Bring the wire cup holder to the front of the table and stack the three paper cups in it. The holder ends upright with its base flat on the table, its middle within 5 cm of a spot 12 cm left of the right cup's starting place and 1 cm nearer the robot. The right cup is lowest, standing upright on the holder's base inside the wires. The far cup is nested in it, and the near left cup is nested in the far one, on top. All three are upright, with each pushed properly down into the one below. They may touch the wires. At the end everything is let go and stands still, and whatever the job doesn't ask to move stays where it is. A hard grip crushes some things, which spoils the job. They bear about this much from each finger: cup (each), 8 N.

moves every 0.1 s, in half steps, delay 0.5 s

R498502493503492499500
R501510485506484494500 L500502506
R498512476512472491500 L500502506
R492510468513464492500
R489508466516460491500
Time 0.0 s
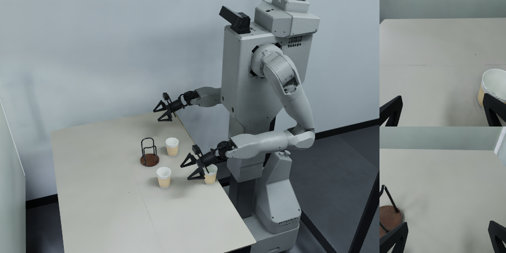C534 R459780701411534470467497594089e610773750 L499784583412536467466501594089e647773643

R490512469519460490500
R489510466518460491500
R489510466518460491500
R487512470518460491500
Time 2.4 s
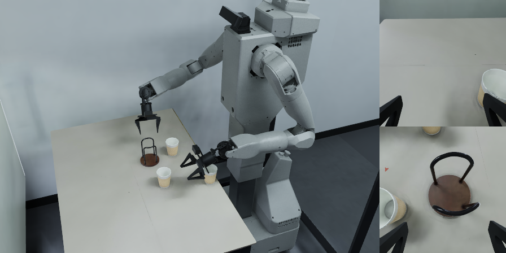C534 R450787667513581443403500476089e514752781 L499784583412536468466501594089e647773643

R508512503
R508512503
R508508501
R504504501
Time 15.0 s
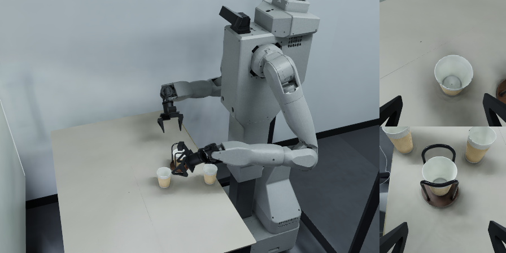C534 R483783668518566427403499476089e557774770 L487787598423558525533503594089e636771594

Re491492514 L467524503496508499500
Re490492516 L474526508
L485516507
R497500503 L494506506
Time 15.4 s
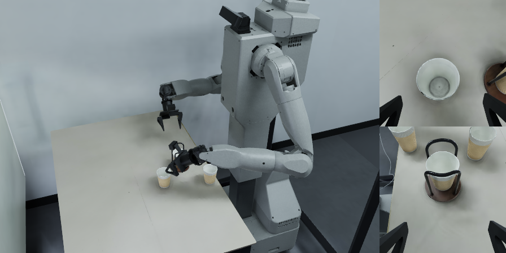C534 R483783672519565426403500475089e558773774 L482790602437566542555500583089e625767578

L496498499
L497496497
L499496497
L499498497
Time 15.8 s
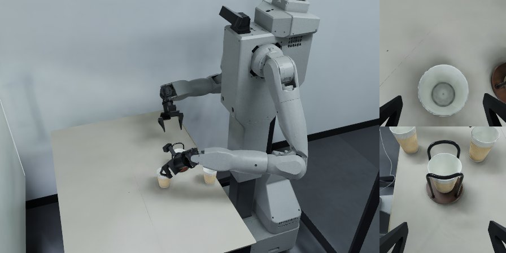C534 R484784671519564426403500475089e558772775 L477795604440567543558500581089e619766575

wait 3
L490510503
L481522506
L475526506
L476526513
L484518509
L488512504
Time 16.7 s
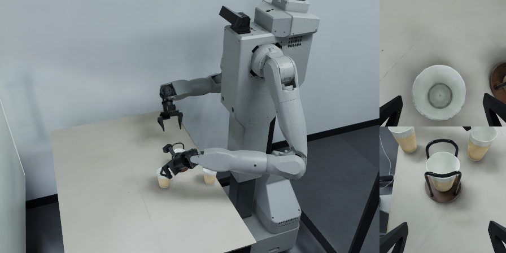C534 R483784671518565426403500475089e557772775 L477795604440567543558500581089e618767576

L495506502500500500482
L496502501500500500482
L497500501500500500491
hold
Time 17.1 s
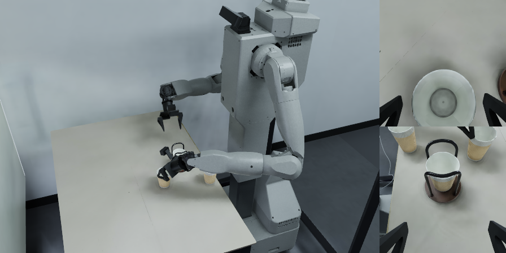C534 R483784671518565426403499475089e557772775 L473801605440567543558500581089e615768577

hold
hold
L501482504500506500500
L502466507500510500500
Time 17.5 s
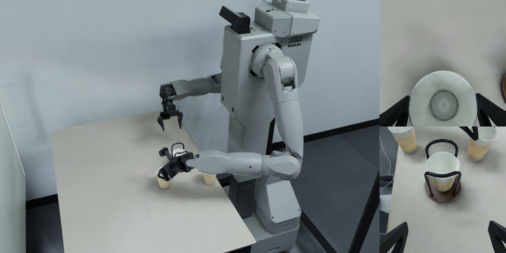C534 R483784671518565426403499475089e557772775 L473801605440567543558500581071e614769578

L504446508500526500500
L508434507499538502500
L503422497497540503500
L503420499497540503500
L506422508499542504500
L507428515499544502500
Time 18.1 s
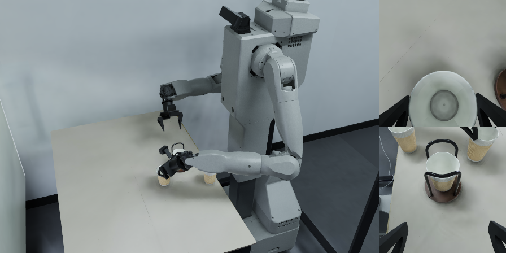C534 R483784671518565426403499475089e557772775 L474798609445567550566498575071e611766574

L510432519497542501500
L510432520499542504500
L517438531499526504500
L523444542499512502500
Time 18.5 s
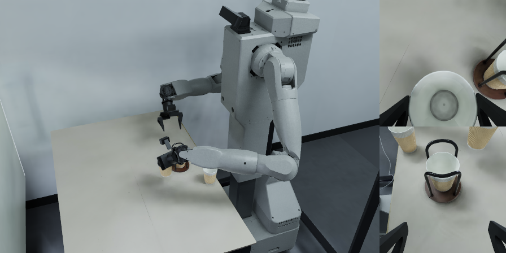C534 R483784671518565426403499475089e557772775 L476784610462567564585499552071e604758562

L530468547
L530488542
L517500523
L509504510
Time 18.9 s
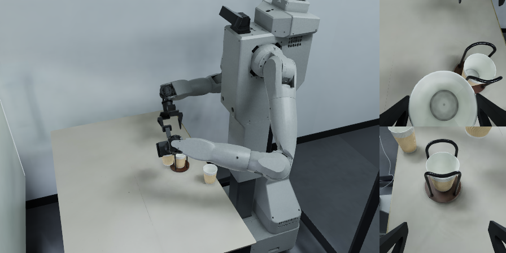C534 R483784671518565426403499475089e557772775 L478771617480567572596501527071e596753557

L504502501
hold
hold
hold
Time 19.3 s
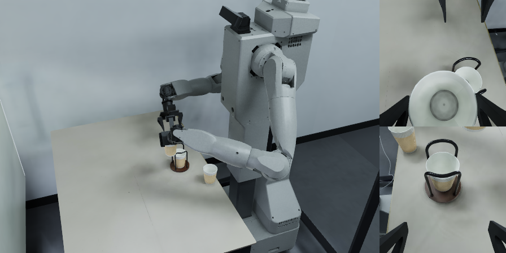C534 R483784671518565426403499475089e557772775 L483765624481567572597502524071e595752556

hold
hold
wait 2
L512502521499498502500
L523502542
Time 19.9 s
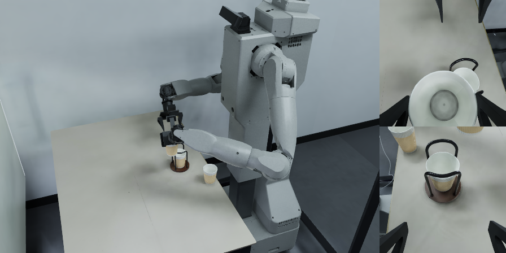C534 R483784671518565426403499475089e557772775 L484766625482567572597501524071e596753556

L542504568499498502500
L547506578501496504500
L539520569
L533536552502500501500
L515562524
L507580511
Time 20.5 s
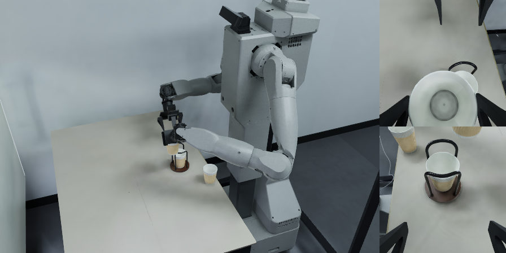C534 R483784671518565426403499475089e557772775 L487766630478567571596502528071e599754558

L503594503
L503598503
L505578504
L501558503
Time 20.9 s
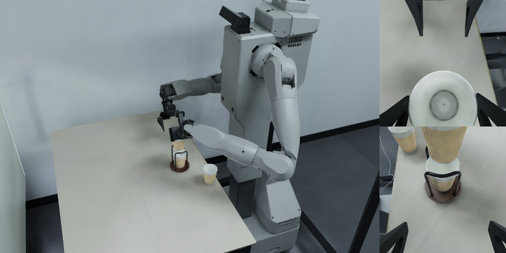C534 R483784671518565426403499475089e557772775 L493773641476566571596504529071e604758562

L499536502
L497524501
L497512501
L499510497
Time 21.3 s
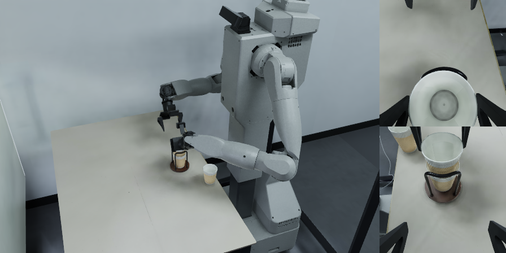C534 R483784671518565426403499475089e557772775 L493791641476567571596503529071e608761565

L499508497
L501506498
L501506498
L501506498
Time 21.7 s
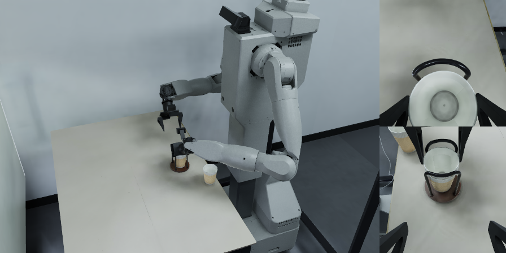C534 R483784671518565426403499475089e557772775 L493795642476566571596504528072e609762567

L501504498
hold
hold
hold
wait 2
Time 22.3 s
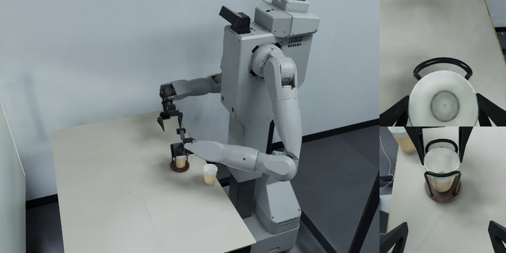C534 R483784671518565426403499475089e557772775 L493796641476566571596504528072e609762567

L500500500500500500519
L500498500500500500519
L507478487500500500511
L514456473
L543446443501500498500
L565444419
L589474415
